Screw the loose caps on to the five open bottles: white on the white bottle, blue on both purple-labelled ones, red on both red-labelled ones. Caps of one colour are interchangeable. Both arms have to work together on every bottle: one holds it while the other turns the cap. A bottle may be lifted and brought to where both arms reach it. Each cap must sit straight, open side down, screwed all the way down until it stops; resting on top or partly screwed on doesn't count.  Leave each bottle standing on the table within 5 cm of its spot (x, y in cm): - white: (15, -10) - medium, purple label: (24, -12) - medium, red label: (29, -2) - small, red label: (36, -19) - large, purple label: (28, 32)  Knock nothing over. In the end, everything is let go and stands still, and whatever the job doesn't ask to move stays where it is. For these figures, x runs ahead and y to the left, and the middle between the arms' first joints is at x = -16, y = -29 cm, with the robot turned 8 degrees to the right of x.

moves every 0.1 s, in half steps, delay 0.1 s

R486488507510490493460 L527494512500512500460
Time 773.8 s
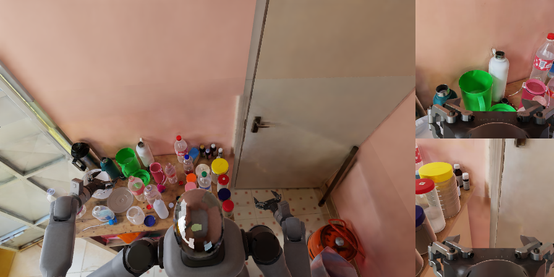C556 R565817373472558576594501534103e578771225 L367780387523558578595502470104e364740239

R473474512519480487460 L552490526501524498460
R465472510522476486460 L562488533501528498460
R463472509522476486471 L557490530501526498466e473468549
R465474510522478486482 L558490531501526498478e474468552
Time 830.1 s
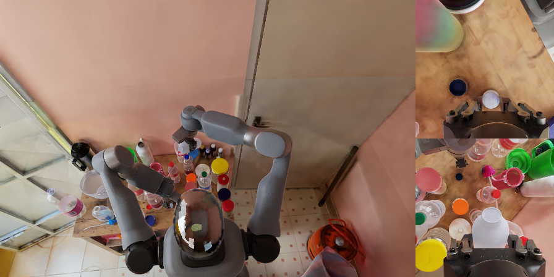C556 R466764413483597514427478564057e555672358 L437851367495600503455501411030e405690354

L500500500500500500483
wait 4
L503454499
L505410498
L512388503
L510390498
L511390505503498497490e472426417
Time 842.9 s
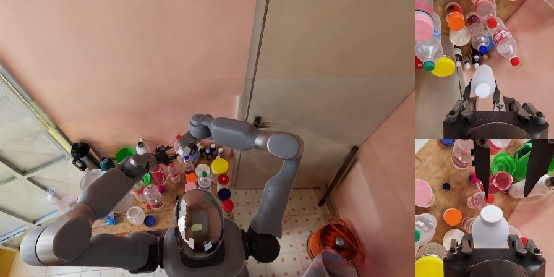C556 R464767409468593520441464572057e567675357 L455747398539565565430475567045e405648276

R477496421502518529490 L475496493491486487500
R480498423500518529490 L477496494492486488500
R475498420498516528490 L476494495493486486500
R476502423496520527490e528506487 L475496493491486485500
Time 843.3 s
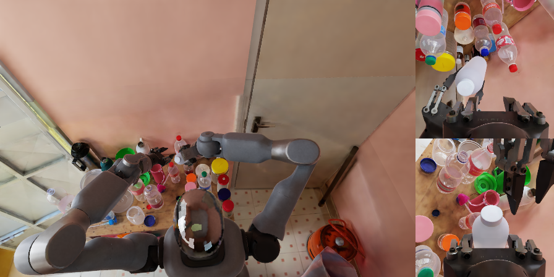C556 R460765396452583528462452579057e580680355 L450746396539565565422487561045e402650272

R472502421493520525490e513494486 L475494493491486485500
R478502428492520523490 L474492495491486485500
R473504430487520523490 L474494495491484485500
R470510427483518523490e490500507 L474494495493484486500
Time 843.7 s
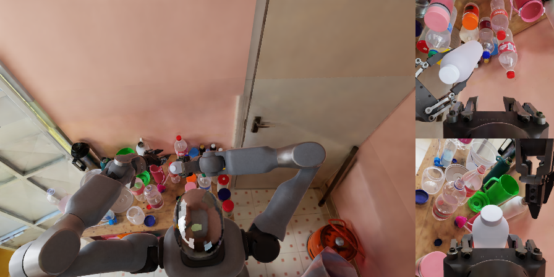C556 R454764383442574533487451586057e584682354 L446745395540565565415500552045e399651268

R469510433479518521490e478480501 L475494493492486488500e484512482
R472508441477518516490 L475496493491486487500e484512482
R470510446475518515490 L474492495491486485500
R467510447473516516490e466486511 L474492495491486485500
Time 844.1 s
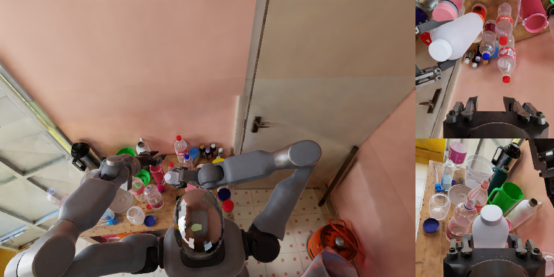C556 R448766370436571531507466594057e581682356 L441744393540565565410512543045e397653265

R468516446471516515490e463486509 L474494495491484485500
R471516454474516513490 L474494495493484486500
R469530453474514513490 L474494495493486486500
R470542455475514511490 L474494495491486487500
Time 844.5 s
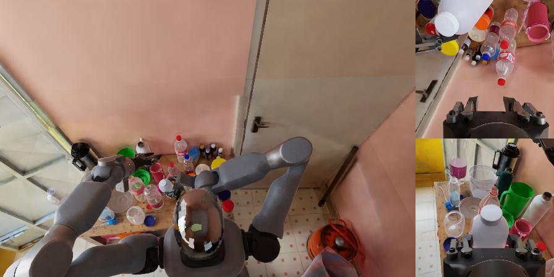C556 R441769361432569525522487597057e574682360 L436743392540565565408524532045e396655262

R475556462481508507490 L474494495491486487500
R480562471487504505490 L471492496493486486500
R489570482491504500490 L472494494493484486500
R491570487 L474494495491484485500
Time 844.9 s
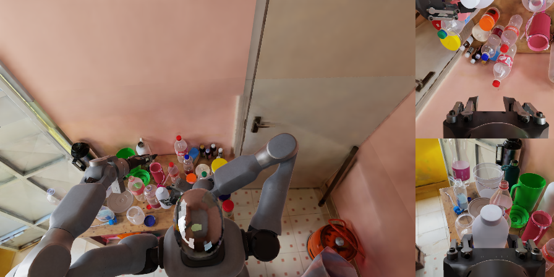C556 R436780355430568521529499596057e566690368 L431742390540565565409536520045e396655259

R491568491 L472494494491486487500
R494570495 L471494496492486488500
R494570495499500497490e474564528 L472494494492484488500
R494572495e477572527 L472494494491484487500
